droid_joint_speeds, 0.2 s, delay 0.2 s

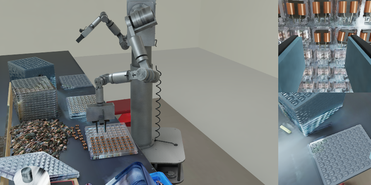R joints 129 -86 71 105 0 -98 -161, 528 -415 404, 72 -3 -69, -1 -100 3, 82. L joints -67 -56 109 -108 -21 74 -133, 221 530 75, 0 1 -100, 96 29 0, 34. Torso joints 128. Base. Camera -60 2133 885, 4 -94 -34, -100 -4 0

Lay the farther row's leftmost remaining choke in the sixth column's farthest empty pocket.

[0.00, 0.00, 0.00, 0.00, 0.00, 0.00, 0.00, 0.00, -0.33, -0.14, 0.00, 0.37, -0.01, 0.00, 0.67, 0.57, 0.000, 0.000, 0.000, 0.00]
